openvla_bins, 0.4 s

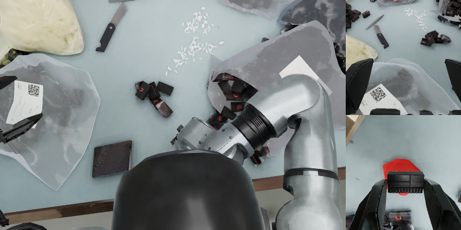R 31 79 651, -6 25 97, -73 -67 13, 38. L -270 -29 550, 74 -48 48, 60 78 -15, 82. Camera 698, 0 -16 -99

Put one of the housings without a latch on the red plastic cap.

128 130 133 127 127 128 79 128 128 128 128 128 128 255
